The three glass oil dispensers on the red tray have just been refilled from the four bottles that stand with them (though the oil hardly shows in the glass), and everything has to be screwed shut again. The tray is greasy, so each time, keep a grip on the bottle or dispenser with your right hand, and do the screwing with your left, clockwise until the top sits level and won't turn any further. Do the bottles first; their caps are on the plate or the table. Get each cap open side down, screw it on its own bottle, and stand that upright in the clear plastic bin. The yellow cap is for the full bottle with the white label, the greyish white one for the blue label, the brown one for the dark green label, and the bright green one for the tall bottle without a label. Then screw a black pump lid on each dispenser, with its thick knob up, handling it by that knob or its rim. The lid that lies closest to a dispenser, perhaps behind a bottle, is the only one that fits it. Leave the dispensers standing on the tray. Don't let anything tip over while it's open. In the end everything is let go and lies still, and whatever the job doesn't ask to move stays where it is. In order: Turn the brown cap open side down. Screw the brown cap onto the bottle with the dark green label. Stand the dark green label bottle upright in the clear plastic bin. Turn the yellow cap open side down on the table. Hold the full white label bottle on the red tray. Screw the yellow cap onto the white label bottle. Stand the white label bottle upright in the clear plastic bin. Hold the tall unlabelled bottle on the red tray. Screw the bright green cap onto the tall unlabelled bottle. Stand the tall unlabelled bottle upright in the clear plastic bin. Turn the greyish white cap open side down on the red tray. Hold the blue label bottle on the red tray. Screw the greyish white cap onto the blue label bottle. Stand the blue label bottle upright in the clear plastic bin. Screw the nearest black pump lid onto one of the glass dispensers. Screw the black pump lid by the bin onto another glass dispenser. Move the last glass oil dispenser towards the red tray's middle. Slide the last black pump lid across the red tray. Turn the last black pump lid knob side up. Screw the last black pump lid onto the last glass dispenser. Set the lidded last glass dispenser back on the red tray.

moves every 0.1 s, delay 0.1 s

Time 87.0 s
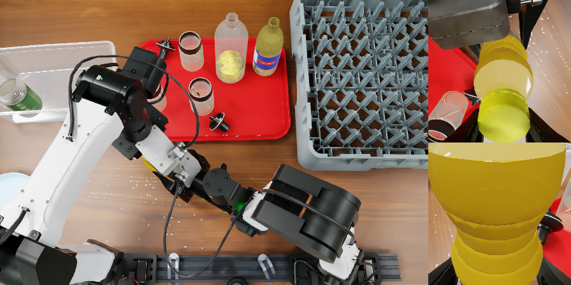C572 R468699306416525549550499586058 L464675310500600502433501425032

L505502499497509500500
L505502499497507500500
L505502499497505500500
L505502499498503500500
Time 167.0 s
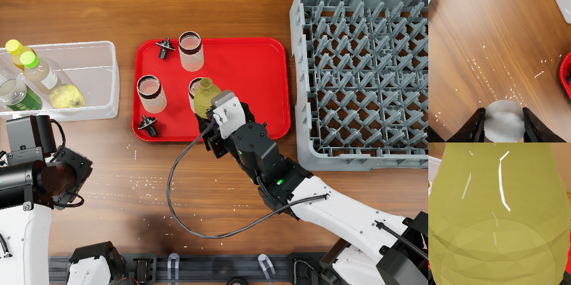C572 R494673326443533575579498561063 L428677291491596527551481584029

R446504455503474505490 L499487510505502500490
R445516457501478502490 L499487509505501500490
R453523463501482501490 L499487509505501499490
R461522469501486502490 L500487509505501499490
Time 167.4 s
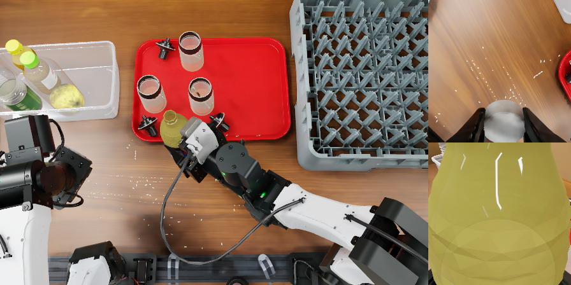C572 R477679312424531557559499580063 L428677292491595528551480583029

R475520480502492503490 L500490507504501499490
R485523487501495502490 L500495504
R493524493501498502490 L500498502
R497523496
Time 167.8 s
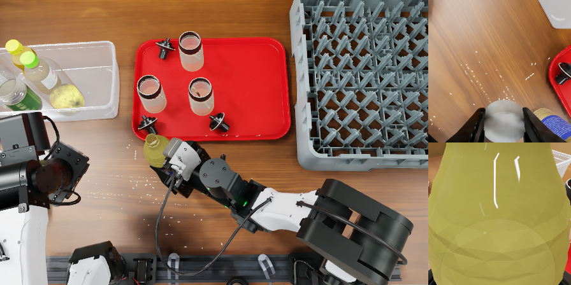C572 R468690306418530549551499586063 L428674293492594532552477582029

R497516497502499503490
R497510498502499504490
R498507497
R500507496
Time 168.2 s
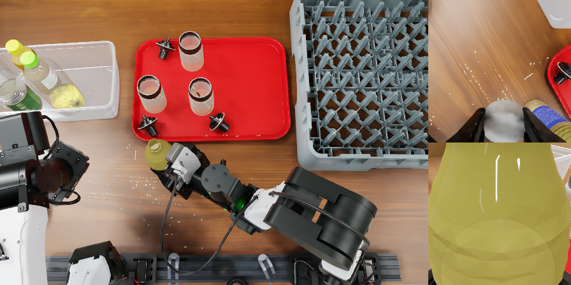C572 R467696307417525550551499586063 L428674294492594532552476582029

R501507496
R501507496
R501507496
R501507496
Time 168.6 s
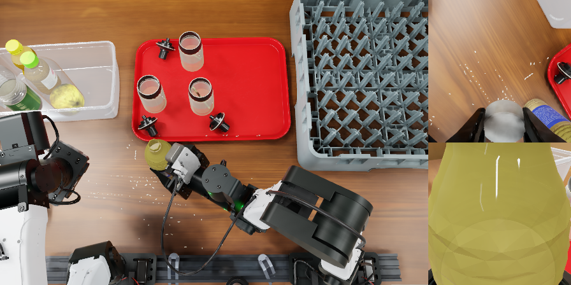C572 R467696307417524550551499586063 L428674294492594532552476582029

R501506496
R501506496
R501506496
R501506496
R501506496
R501506496
R501506497
R501506498
R501505498
R501505498
R501505498
R501505498
R501505498
R501505499
R502505499
R501505498
R501504499
R501503499
R501503499
R501503499
R501503499
R501503499
R501503499
R501503499
R501503499
R501503499
R501503499
R501503499 L503496502500492497490
R501503499 L506491504501484494490
R501503499 L522483505499476489490
